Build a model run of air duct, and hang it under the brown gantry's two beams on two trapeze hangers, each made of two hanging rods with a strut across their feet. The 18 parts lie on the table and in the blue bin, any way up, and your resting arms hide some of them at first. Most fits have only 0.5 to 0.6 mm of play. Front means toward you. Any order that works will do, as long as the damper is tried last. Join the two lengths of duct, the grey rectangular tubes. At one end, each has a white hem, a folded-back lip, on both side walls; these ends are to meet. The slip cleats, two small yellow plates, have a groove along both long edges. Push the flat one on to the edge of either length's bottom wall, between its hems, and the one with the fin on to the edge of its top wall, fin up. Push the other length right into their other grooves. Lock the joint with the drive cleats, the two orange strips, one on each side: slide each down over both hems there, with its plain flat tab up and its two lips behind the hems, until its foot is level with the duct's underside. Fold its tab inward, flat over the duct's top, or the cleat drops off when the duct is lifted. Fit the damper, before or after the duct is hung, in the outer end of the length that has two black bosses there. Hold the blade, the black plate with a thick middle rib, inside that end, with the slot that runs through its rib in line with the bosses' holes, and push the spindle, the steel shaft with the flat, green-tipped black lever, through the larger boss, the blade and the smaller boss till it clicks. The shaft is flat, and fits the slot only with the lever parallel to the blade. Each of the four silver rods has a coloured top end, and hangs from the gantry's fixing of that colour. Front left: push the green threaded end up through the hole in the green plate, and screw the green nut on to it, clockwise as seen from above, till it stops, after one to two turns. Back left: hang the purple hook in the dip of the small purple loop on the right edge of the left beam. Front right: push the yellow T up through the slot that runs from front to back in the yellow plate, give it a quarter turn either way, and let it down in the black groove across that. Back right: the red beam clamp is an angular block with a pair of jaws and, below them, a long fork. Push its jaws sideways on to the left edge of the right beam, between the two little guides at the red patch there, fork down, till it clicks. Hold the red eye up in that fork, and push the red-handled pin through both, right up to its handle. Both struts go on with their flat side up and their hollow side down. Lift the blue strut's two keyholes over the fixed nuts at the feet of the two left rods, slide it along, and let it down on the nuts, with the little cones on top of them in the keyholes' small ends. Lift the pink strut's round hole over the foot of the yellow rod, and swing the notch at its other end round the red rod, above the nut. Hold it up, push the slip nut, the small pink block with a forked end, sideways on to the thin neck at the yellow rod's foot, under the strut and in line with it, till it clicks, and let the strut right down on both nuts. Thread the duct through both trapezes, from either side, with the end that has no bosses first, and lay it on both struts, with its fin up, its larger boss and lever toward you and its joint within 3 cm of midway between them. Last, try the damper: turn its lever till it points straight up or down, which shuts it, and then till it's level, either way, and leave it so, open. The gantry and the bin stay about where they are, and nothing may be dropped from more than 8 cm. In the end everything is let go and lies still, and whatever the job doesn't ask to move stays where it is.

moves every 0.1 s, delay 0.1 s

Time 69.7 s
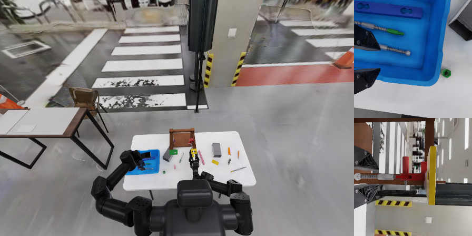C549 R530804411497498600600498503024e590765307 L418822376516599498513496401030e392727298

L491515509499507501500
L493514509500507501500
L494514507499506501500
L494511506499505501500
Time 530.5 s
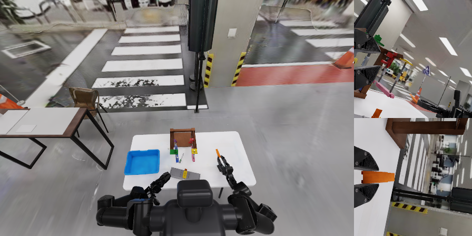C549 R588816397478513597596486523022e619759271 L478793351574479564543588479031e392738279

R469487482505491498490 L506484492497505502506
R469487482505491497490 L508478489496507504500
R469486482506490497490 L508474489496507504500
R470486483506490498490 L510474489495508504500
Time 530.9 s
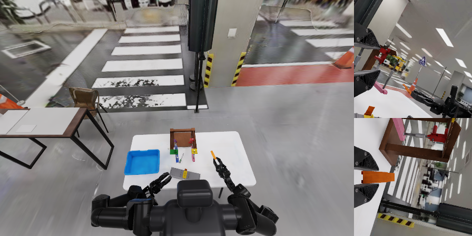C549 R576810390466506594592480535022e620758269 L481786347580487558536588470036e388730278

R470487483506491497490 L511475489495509505500
R469486482506491497490 L511475491496510505500
R469486482505491498490 L511477492495510505500
R470486483505491498490 L510479494495509505500
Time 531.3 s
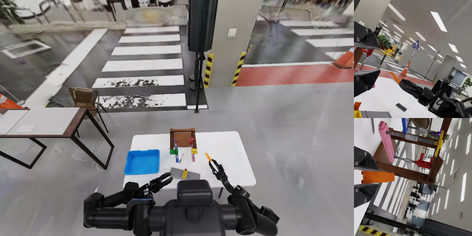C549 R564805383454500589585473544022e621757267 L485778342588499547524588458036e384720276

R470486483506490498490e498501495 L510479495496509505500
R470486483506490497490e498502495 L511482496496509505500
R471486483506491497490 L511484498495509505500
R471484483506491498490 L510485499495509505500
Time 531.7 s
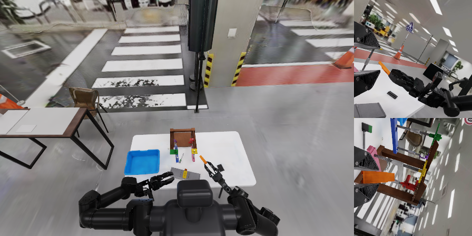C549 R553800376443496582578466552022e621757266 L489773341593508537512586450036e383715276

R470485483506491498490 L510487502496509505500
R469486482506491498490 L510490503496510505500
R469485483506491498490 L510491504496510505500
R470484484506491498490 L509493507496509505500
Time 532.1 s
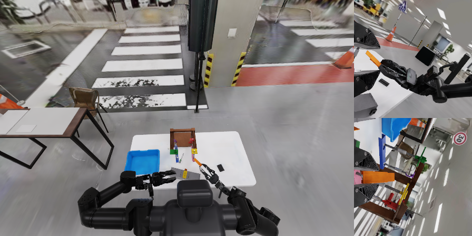C549 R541795369433491574570459558022e621757266 L493769340596518522498581442036e383715278

R469484483506490497490 L509495509495509505500
R470485483506490497490 L509497510495509505500
R470485484506491497490 L510499512495509505500
R470485483506491497490 L511501514495509506500
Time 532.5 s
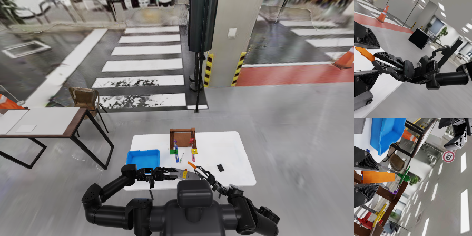C549 R527788360422488562558450564022e621757267 L497768343596528505481574436036e386721286

R474486485506492498490 L509501514496508505500
R480489490504494499490 L510505519495510506500
R484491492503495499490 L512510522494511507500
R489494495502497499490 L509506518496507504500
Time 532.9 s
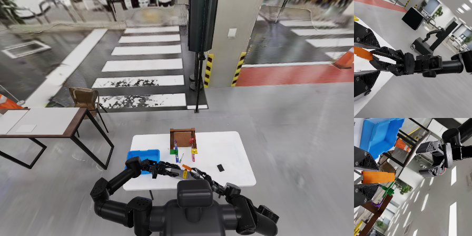C549 R519785356417487554552445566022e621758268 L500770348593536490467567434036e391728294

R496497498 L506506515497505503500e516515518
L505508513497505504500e517515518
L507506514497504503500
L504506513498503502500
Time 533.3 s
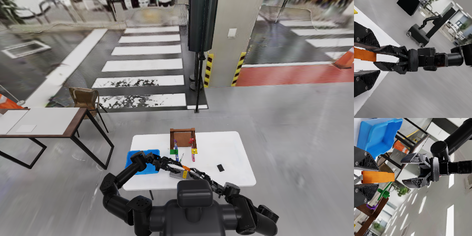C549 R518784355416487553550444566022e621758268 L503774354589541479456561434036e399734304

L504505511498503502500
L502503506
L502502505499501500500
L502504505499502501500
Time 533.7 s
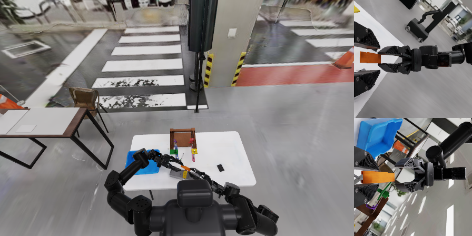C549 R518783355416486553550444566022e621758268 L504775356587542475453559434036e403736309

L503504506499502501500
L503503507499502501500
L502503505
L502501503
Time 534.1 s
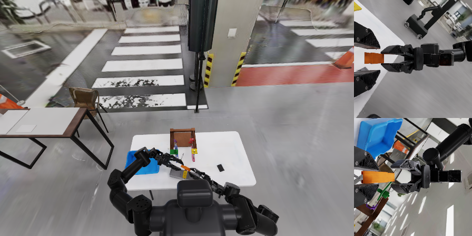C549 R518783355416487553550444566022e621758268 L505777358586543472450557435036e405737311

hold
hold
hold
L503501499
L506502498
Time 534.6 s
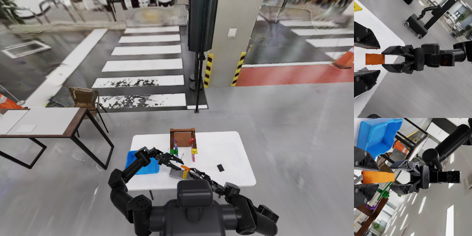C549 R518783355416487553550444566022e621758268 L505777359586543472450557435036e406738312

L511505496
L513506493
L510505494
L508504496
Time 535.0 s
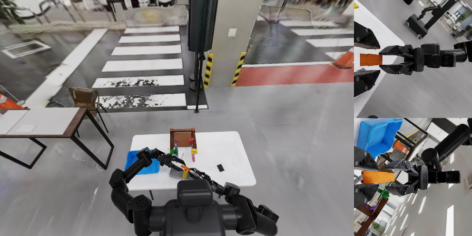C549 R518783355416487553550444566022e621758268 L509779358586543472450557435036e407739312

L508504497
L508504496
L507504496
L505502497
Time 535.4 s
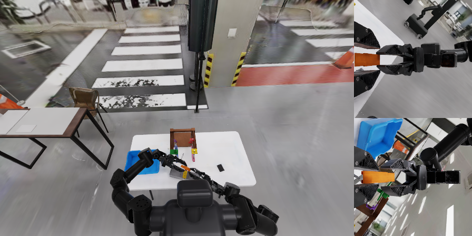C549 R518783355416487553550444566022e621758268 L512780357586543472451557435036e408740312

L505502497
L507503497
L506503497
L503502498500500500464
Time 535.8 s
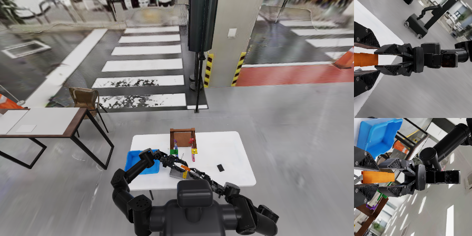C549 R518783355416487553550444566022e621758268 L513781356586543472450557435036e408740312

L501501499500500500464
L501500498500500500473
L501500499500500500479
L501500499500500500479
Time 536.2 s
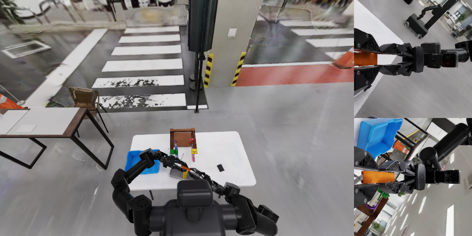C549 R518784355416487553550444566022e621758268 L514781356586543472451557434022e409740312

L501500499500500500479
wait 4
R499500501500500501514
R499500500500500501512
R499499500500500500510
R501500501
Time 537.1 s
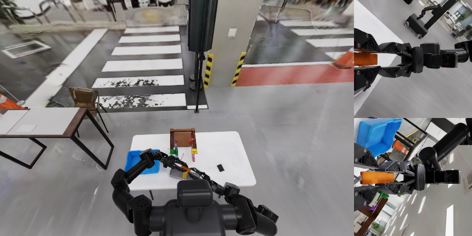C549 R517784354416486552550444566031e620758268 L514781355586543472451557434022e408740312

hold
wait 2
R504501498
R508501496
R516504492
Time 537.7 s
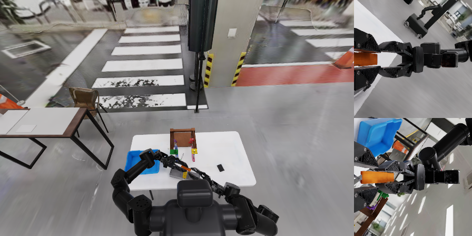C549 R519783354416486552550444566033e622757268 L514781355586543472451557434022e408740312

R521505489
R528511492
R532515496
R525513500
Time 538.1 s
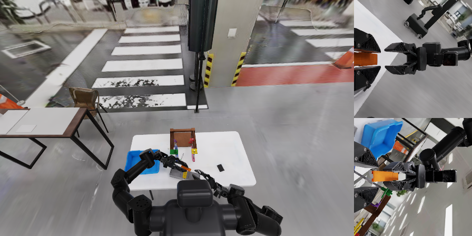C549 R529786350416486552550444566033e624754267 L514781355586543472451557434022e408740312

R520511503
R519509505
R519511506
R515509504
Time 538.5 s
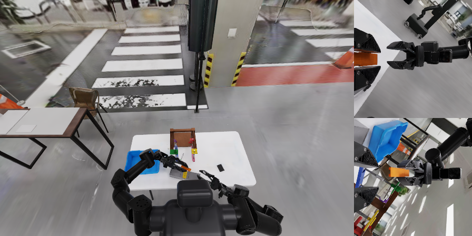C549 R536790352416486552550444566033e625753268 L514781355586543472451557434022e408740312

R511507502
R507505502
R506504502
R506504502
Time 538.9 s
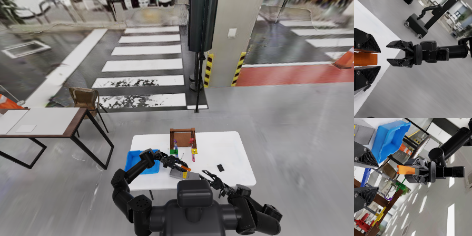C549 R541792353416486552550444566033e624754270 L514781355586543472451557434022e408740312

R506504502
R506504501
R506504501
R504503501
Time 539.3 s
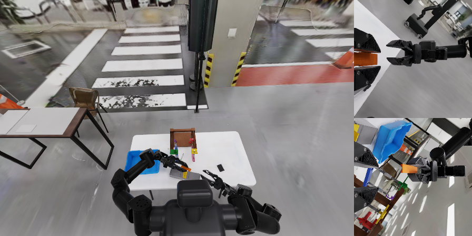C549 R543794353416486553550444566033e624754271 L514781356586543472451557434022e408740312

hold
hold
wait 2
L501504496501502502490e501500502
L504515487503507507490e505500506
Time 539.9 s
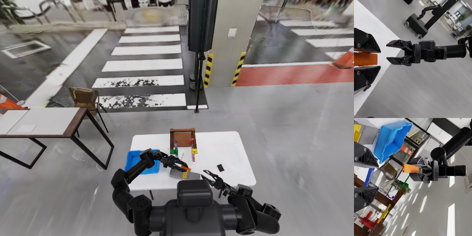C549 R544794353416487553550444566033e624755271 L514782355585544472449557435022e409740313

L509529476507513512490e511500511
L510540468511519517490e516500515
L504548468515523522490e520499519
L498550474519525524490e522497521
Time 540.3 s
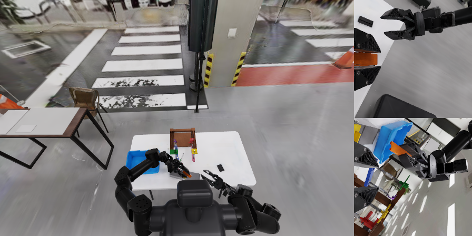C549 R544794353416487553550444566033e624755271 L516796346567564463427550455022e413740317

L492548484522525524490e524495521
L488542496524525524490e525493521
L487533508525523523490e525492520
L489522517524520520490e523491518
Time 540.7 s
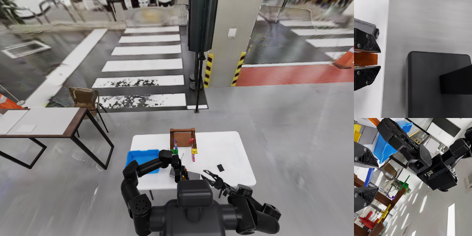C549 R544794353416487553550444566033e624755271 L510817343520595476402522503022e424738326

L491514520521516516490e519492514
L494507518517512511490e514493510
L497503511511508506490e508495506
L500500503504503502490e503498503
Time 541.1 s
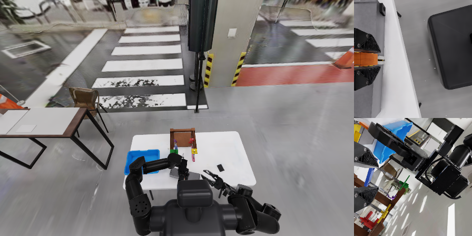C549 R544794353416487553550444566033e624755271 L507821351501600499403501523022e430735331

hold
hold
L502500498
L502500498
L501500499
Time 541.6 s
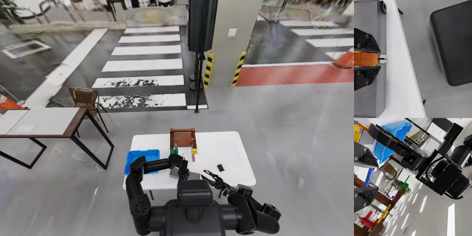C549 R544794353416487553550444566033e624755271 L507821351500600500403500524022e430735331

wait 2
L500501499
L500502499
L500504499
L500505499499500500490
L499506500
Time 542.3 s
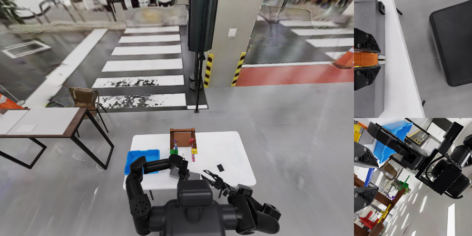C549 R544794353416487553550444566033e624755271 L507822350500600499403501524022e430735331

L499506501
L499505501
L499503501
L499502501
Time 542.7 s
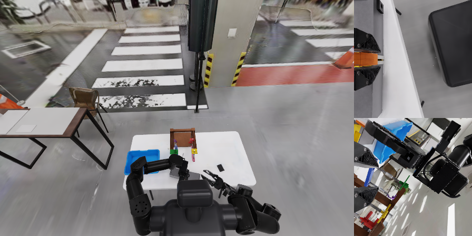C549 R544794353416487553550444566033e624755271 L507824350500600498403501524022e431736331

hold
hold
hold
hold
hold
L500501500
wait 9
L500501500
L500502500
L500502500
L500503500
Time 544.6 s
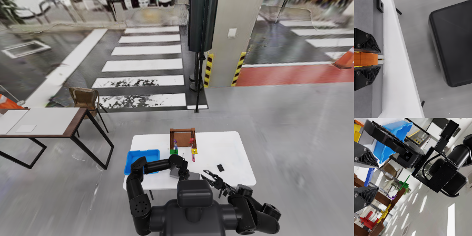C549 R544794353416487553550444566033e624755271 L507825350500600498403501524023e431736331

L500503499
L500503499
L500504499
L500505500
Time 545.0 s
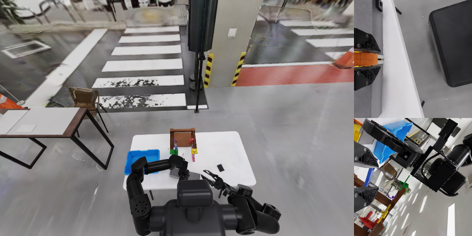C549 R544794353416487553550444566033e624755271 L507826350500600498403501524023e431737331

L500506500
L500507500
L500508499
L499506499
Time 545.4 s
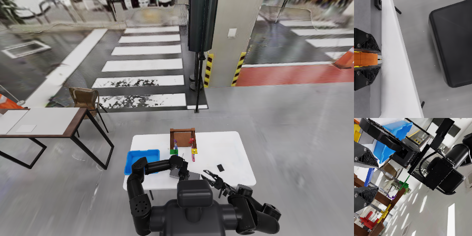C549 R544794353416487553550444566033e624755271 L507829350500600498403501524023e432738331

L499506500
L500507500
L500506500
L500506499
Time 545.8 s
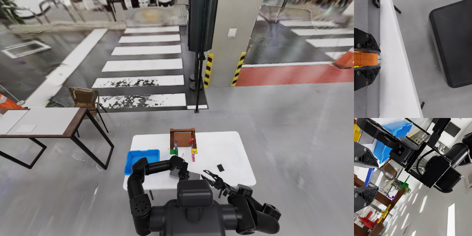C549 R544794353416487553550444566033e624755271 L507831350500600498403501524023e433738330

L500507500
L500506500
L500506500
L500507500
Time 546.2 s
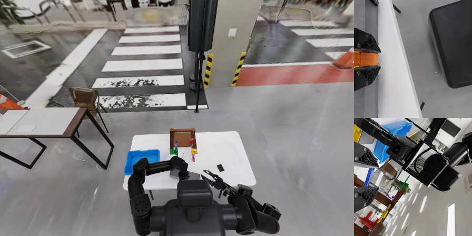C549 R544794353416487553550444566033e624755271 L507834350500600498403501524023e434739330

L499506499
L499506500
L500507500
L500506500
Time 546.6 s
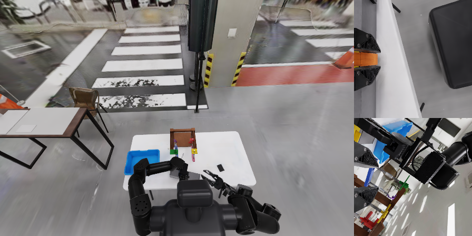C549 R544794353416487553550444566033e624755271 L507836350500600498403501524023e434740330

L500505500
L500504500
L499504500
L500502500
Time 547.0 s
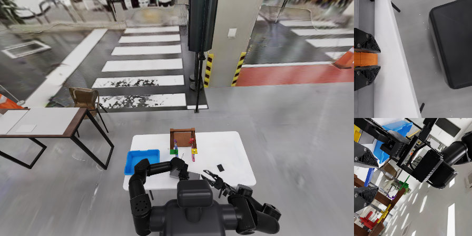C549 R544794353416487553550444566033e624755271 L507838350500600498403501524023e435741330

hold
L500500500
hold
L500499500
hold
L500499500500500500514
L500499500500500500509
L500499500500500500508
hold
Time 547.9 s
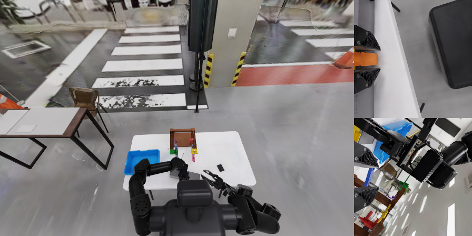C549 R544794353416487553550444566033e624755271 L507838350500600498403500524030e435741330

hold
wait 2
L500496500
L500491500
L500482500
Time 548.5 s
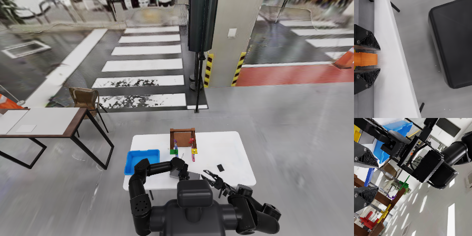C549 R544794353416487553550444566033e624755271 L507836350500600498403500524031e434740330

L500475500
L501472501500499499500
L502472502500497499500
L502476504500492499540
